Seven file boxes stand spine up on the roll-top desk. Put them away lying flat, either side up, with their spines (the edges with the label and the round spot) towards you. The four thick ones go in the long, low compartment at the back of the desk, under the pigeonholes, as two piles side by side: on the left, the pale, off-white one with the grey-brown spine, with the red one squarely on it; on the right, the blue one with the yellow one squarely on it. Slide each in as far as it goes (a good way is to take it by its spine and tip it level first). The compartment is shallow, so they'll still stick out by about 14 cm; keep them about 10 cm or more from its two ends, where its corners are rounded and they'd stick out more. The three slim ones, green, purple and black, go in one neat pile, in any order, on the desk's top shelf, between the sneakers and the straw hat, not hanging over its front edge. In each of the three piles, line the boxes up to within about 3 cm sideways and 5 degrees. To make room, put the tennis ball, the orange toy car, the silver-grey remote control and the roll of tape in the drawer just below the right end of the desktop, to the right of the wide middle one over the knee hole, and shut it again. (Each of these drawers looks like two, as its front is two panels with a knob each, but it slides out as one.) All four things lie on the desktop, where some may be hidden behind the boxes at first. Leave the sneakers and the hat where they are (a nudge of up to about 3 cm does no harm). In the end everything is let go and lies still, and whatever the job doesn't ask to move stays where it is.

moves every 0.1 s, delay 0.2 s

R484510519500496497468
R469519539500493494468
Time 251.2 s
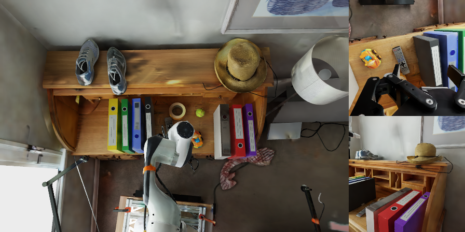C577 R490808287479598500403479515089e483731171

R453529558500489491471
R446535570499488489481
R445537575500488488491
R447537577500489488500
R451542574501490489500
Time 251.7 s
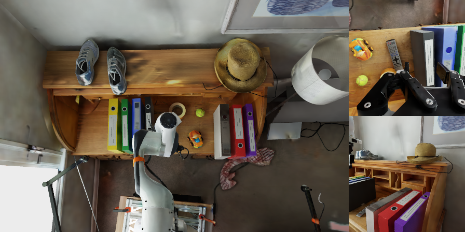C577 R474818302487599499401487502056e482731184

R454547570502491489500
R470554552501494492500
R484558535501497494500
R497540521501500497500
R503520513
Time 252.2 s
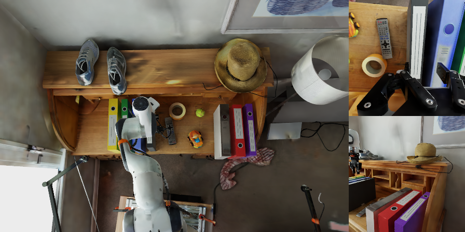C577 R457837321497600499401497490056e479735207

R503503508
R504494506502501498500
R504493506502501497500
R504493506502501497500
R503495504
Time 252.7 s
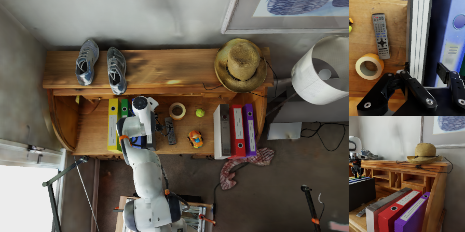C577 R457844323498600499401498490056e478737213

R502497502
hold
hold
hold
hold
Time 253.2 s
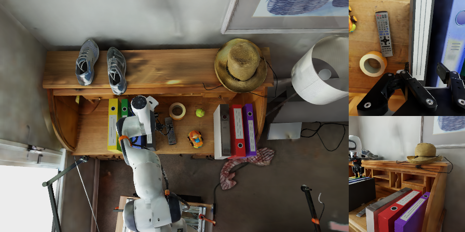C577 R458842324500600501400500491056e478737213

R500513499
R501525498
R500533498
R500538498
R500539499
R500538500
R501532500
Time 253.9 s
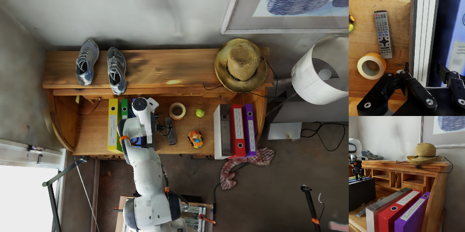C577 R458851324500600501400500491056e478738215

R501527499
R501516499
R501508499
R501504499500501500460
R502503499500501500460
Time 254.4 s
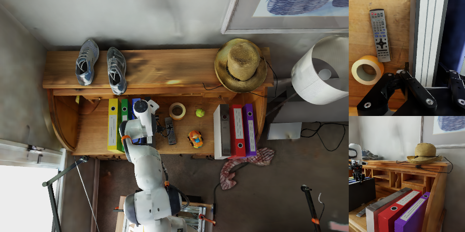C577 R458858324500600500400500491055e478740219

R502503499500501500460
R502503499500500500460
R501503499500500500461
R501503499500500500461
R501503499500500500461
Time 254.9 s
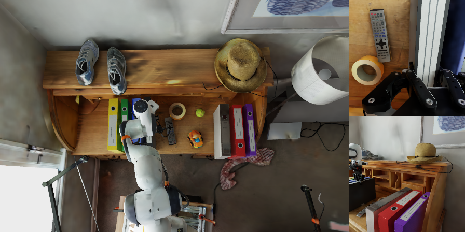C577 R458858324500600500400500491039e478740218

R501503499
R501503499
R501503499
R501503499
R510484491
R519466483499498500490
R538454467498489499490
R552445453497479497490
R557447445497468494490
R556453442499461491490
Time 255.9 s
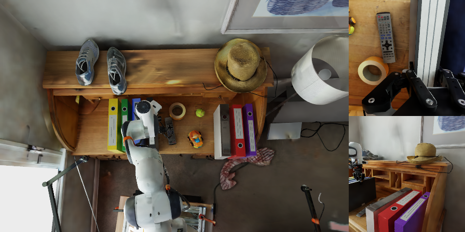C577 R469851318503600499402502481039e480737210

R548455447502457489490
R542456451505456488490
R535450459510456489490
R532445466514456490490
R529438471518456490490
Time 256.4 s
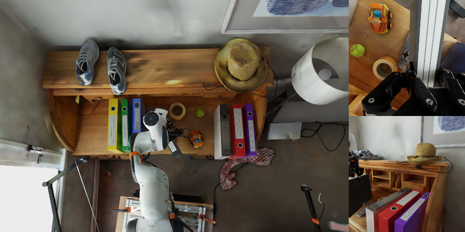C577 R485839305514599506421514441039e482732189

R526433474520457490490
R520427478523458491490
R515422481525459491490
R510416487528461492490
R507412490530462492490
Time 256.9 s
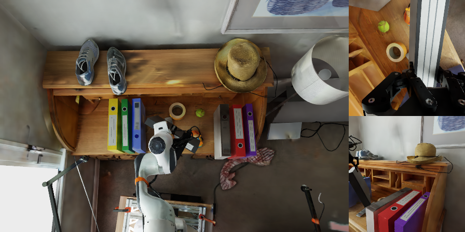C577 R496818299514592536461538416039e486735160

R504405499533466492490
R501400506536469492490
R496400521536476491490
R492402533536483492490
R488417553534491493490
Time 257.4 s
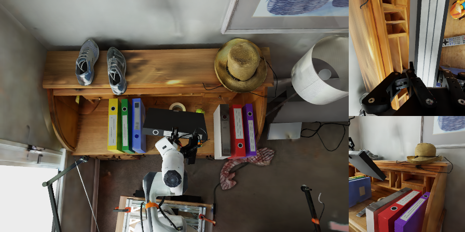C577 R498787301499569572496572431039e496743140

R486430570531497494490
R488455588527501495490
R489474602523504496490
R492496610521504498490
R495512614519504500490
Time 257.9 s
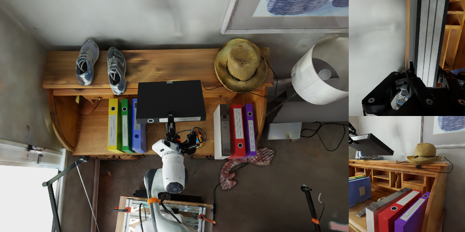C577 R493766320495536593503593464039e497740153

R500529609517503501490
R504538603516502502490
R505537586513502501490
R506533571510502501490
R507513551507502501490
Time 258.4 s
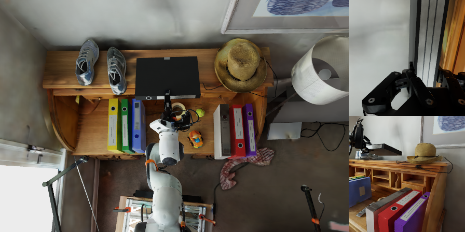C577 R489784352495519598502598481039e486733197

R507494534507502501490
R508480523506503501490
R508477515505503501490
R508477512504503501490
R507478511504503501490
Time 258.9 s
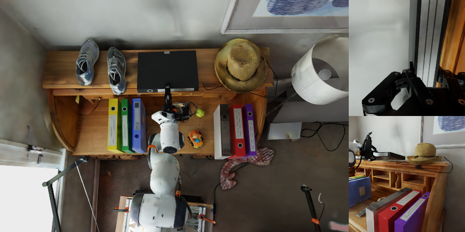C577 R489790360495516599502599484039e484737214

R506482510503502500490
R504490507
R503497504
R502503503
R501505501
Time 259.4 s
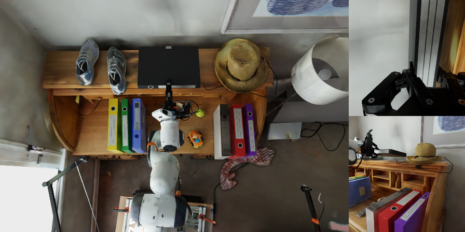C577 R491784363497512599500599488039e484738214

R500504501
hold
hold
hold
hold
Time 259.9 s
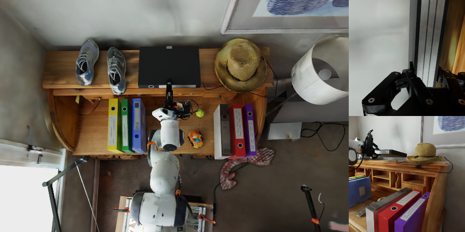C577 R491786363497513599501599487039e484738215

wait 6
R500510501
R500521503
R499527503
R499528502
R498521501
R498514500
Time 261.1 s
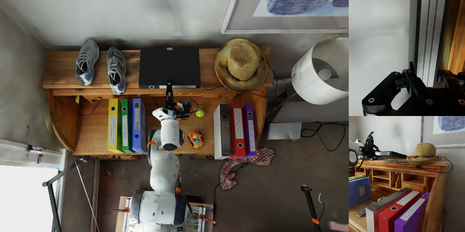C577 R491792364498515599501599485039e484739217

R498510499502500501540
R498509499501500501540
R498508499501499501540
R498507499501499500539
R498506499501499500530
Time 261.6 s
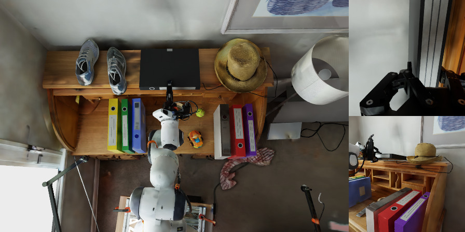C577 R491793364498514599501599486056e483740220

R499506499501499500520
R499506499501499500511
R499504499
R500503499
R500503499
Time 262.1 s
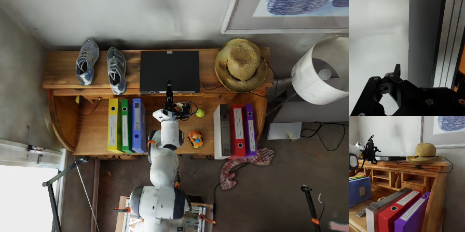C577 R491794364497512599501599488086e483741221

R501502500
hold
hold
hold
hold
R499501482
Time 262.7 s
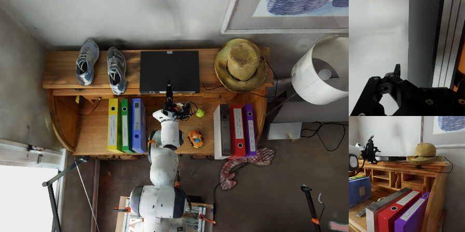C577 R491794364498512599501599488086e483741221

R500501465
R500501450
R501500440
R500495448
R499491459
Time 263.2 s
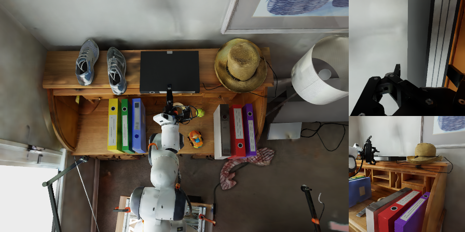C577 R491795357497511599500599489086e484739218

R499480474
R499473486
R499478505497500498500
R499484520497500498500
R498493536497500499500
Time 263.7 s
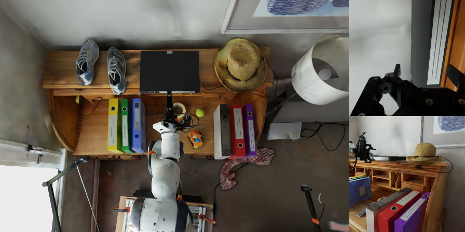C577 R492789350497510599500599490086e485736210

R498500548
R496504555
R495505559
R495505551
R496503542
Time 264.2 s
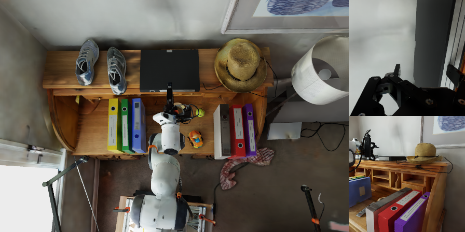C577 R492787362497512599502599488086e484738214

R497501529
R498500520
R498500513
R498500509
R498500507
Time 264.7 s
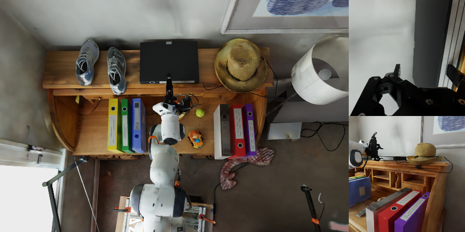C577 R491788372497511599502599489086e483742222

R498500506
R498501505
R498500504
R499500503
hold
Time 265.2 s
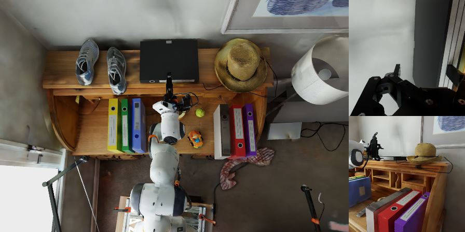C577 R491787373497512599501599488086e483742223

hold
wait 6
R501498479
R501496459
R508495432497503501500
R516495408494506501500
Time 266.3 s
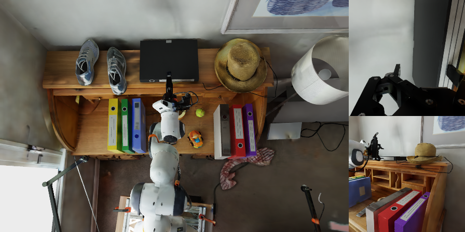C577 R491788373497513599500599487086e484741219

R530500394491510502500
R540507387487513504500
R548519389484516506500
R553527392483517507500
R556534397483518507479
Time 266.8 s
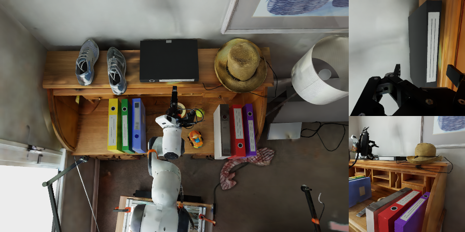C577 R502786346508521597493598480086e485733198

R556538402484519507479
R557542407484520507482
R558544412485521507492
R559546416485521507500
R561548418485522507500
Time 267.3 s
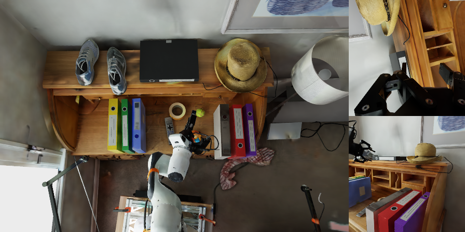C577 R526797317529541587474591466065e482731173

R561550421485523507500
R561551423486524508500
R560554425486524509500
R559556427486524510500
R557558430487524513500
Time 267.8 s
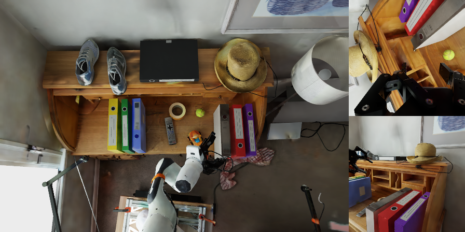C577 R551814292546559567454580462065e469733169

R556561434488525515500
R555566439490524518500
R555569446491523521500
R554573455493521524500
R554577463495519526500
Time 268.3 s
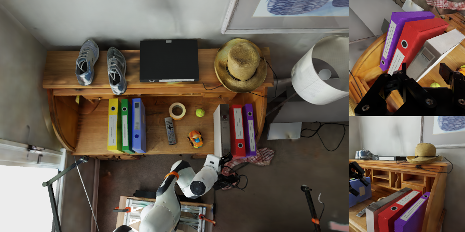C577 R573835267550576541430563468065e469733181

R552584471497516528500
R550589477500515529500
R548594482504512529500
R545598486507510529500
R543600490512508528500
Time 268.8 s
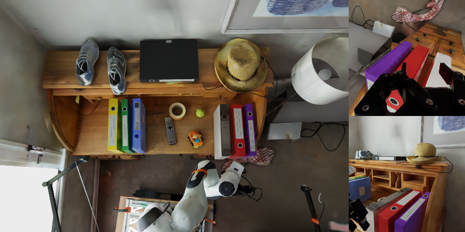C577 R590862254529592528407534485065e496734193

R541600493517506527500e615558501
R540601497525505524500e616571481
R538600501532505522500
R538597515538503518500
R538595527540502514500
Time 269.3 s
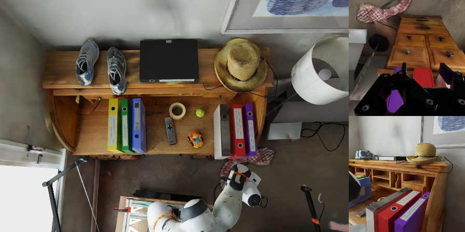C577 R603896249499589545400500498065e532752194

R528580544531501508500
R518568556521501503500
R509543550511500500500
R503522540505499498500
R502508523502499497500
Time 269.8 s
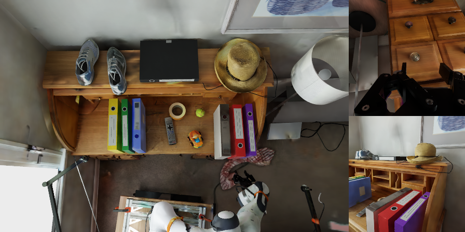C577 R611924257489567573401485498065e557781182

R501502511500499497500
R498501505
R495503503
R493504502
R493504501
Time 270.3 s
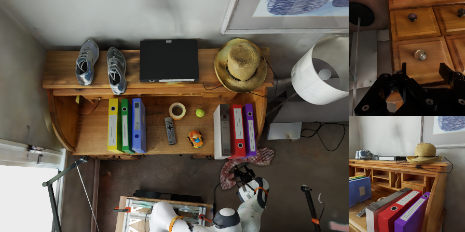C577 R613925263489565575401486498065e560788184

R494504498
R496503497
R497502496
R498500497
R499499498
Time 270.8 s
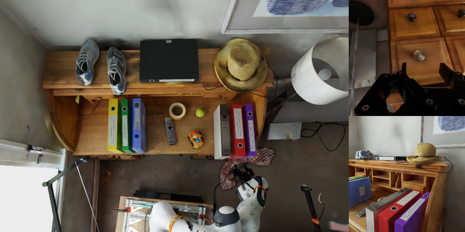C577 R612926264489566575401488497065e560788185

R499498499
R500497499
R500497499
R500497499
R500498500
hold
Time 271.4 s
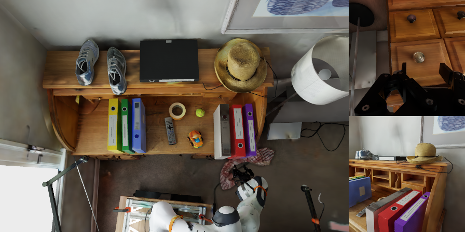C577 R612927263489566574401488497065e559788186

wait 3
R497514520
R495529541
R494539551
R496546555
R502539543
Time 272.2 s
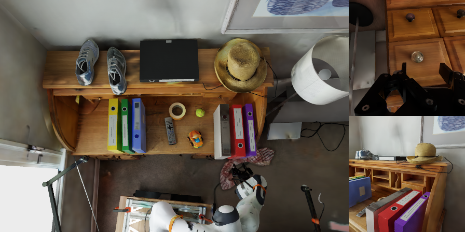C577 R609929269488567574401487496065e560790188

R508530529
R513519516502503499500
R515511509502504500500
R514507506502503500500
R511506506502503500500
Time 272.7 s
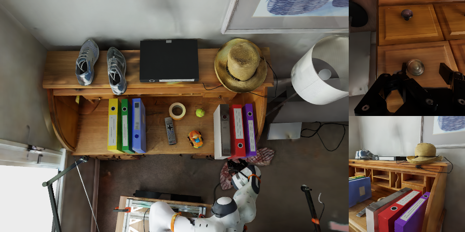C577 R607938278488568573401488495065e561798195

R509506506502502500460
R508506506502502500460
R507506506502502500460
R505505505502502500460
R503503503501501500460
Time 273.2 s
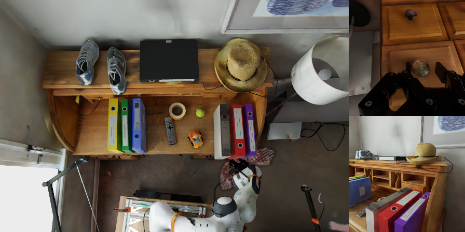C577 R609939279489567574401488496042e561799195

R501502502501500500466
R501502502500500500466
R501502502500500500466
R501502502
R501502502
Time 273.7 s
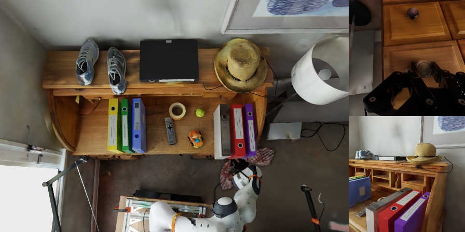C577 R609939280490566574401488497034e562801193

R501502502
R501502502
R501502486
R501502471
R502501447
R502501423
R502501404
R503502392
R503502388496499499490
R503502388495498498490
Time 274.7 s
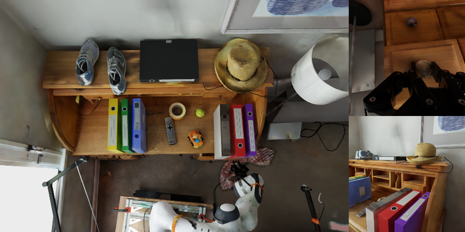C577 R610939264490562577401487498034e562799184

R503502391494498498490
R502502394494498498490
R502502396494498498490
R502502396494498498490
R502502402494498498490
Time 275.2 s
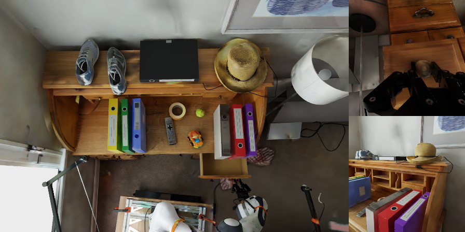C577 R611939232490562578401486498034e561796169

R502502407494498498490
R501502432494498498490
R501502455494498498490
R500502473495497499490
R500502483495497499490
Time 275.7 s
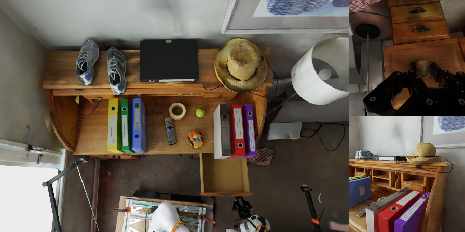C577 R611939206491563578401487499034e558794159

R500502485495497499490
R500502485495497499490
R500502485495497499490
R500502485495497499490
R500502485495497499490
R500502485495497499490
R500502485495497499490
R500502485495497499490
R500502485495497499490
R500502485495497499490
R500502485495497499521
R500502485495497499521
R500502485495497499521
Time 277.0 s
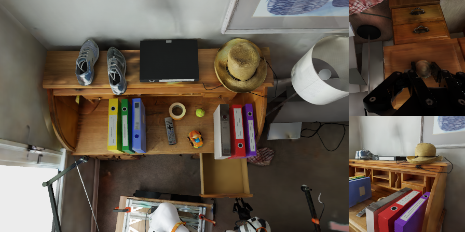C577 R611939206491563578401487499034e558794158

R498501487496497500514
R495499493497496500505
R494498498499497500500
R495496501
R496495501
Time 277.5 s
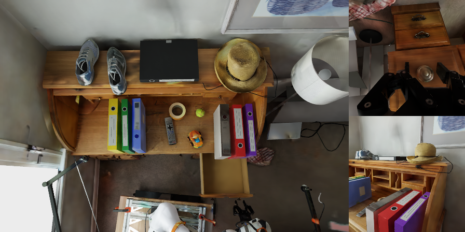C577 R612941202491566574401488498055e558794159

R497495500
R497495499
R496496500
R495496501
R494479491
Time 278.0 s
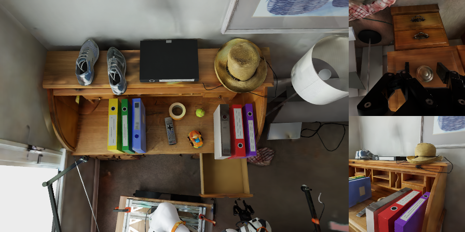C577 R612940202490567574401489497055e558793160

R494463479
R487437480499500501500
R480416485498501501500
R463410508490501505500
R448412528483501508500
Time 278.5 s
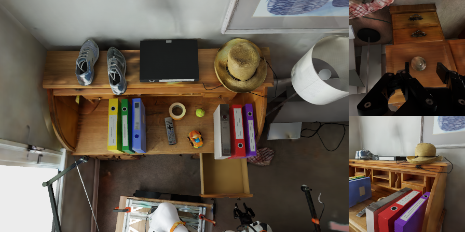C577 R611928197490566574401489496055e553782162

R435425549476501510515
R428438561470501510515
R423450567467502508512
R423457565467503506500
R424462562469504502500
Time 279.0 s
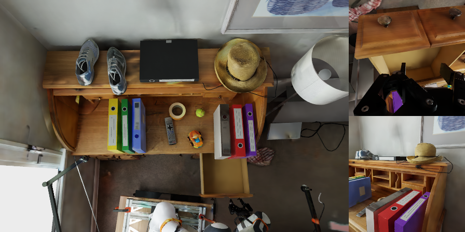C577 R591901214480580557403477498071e536753176

R426465558471505499500
R429468557474506495500
R431470557476506493500
R433472560480506490500
R436474563483506488500
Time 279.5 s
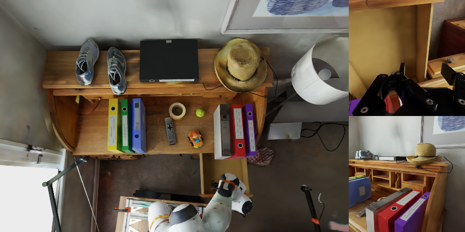C577 R561889240477594526404474506071e510737194

R440475568487506487500
R444476573490506486500
R452477581494505486500
R458478589498504486500
R465479598504504488500
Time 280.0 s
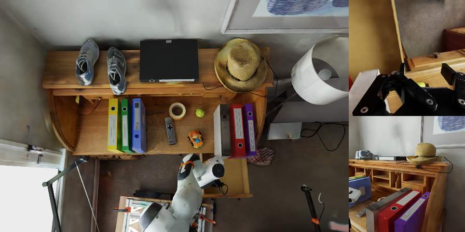C577 R535881264490599507401489511071e491733198

R469479607508503490500
R471484614513502494500
R471488619516501497500
R472497622520500501500
R472504624522499503500e549533559
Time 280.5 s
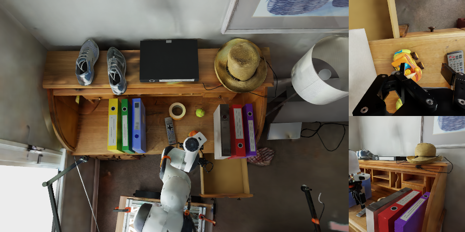C577 R522872296508599512401507509071e491735204

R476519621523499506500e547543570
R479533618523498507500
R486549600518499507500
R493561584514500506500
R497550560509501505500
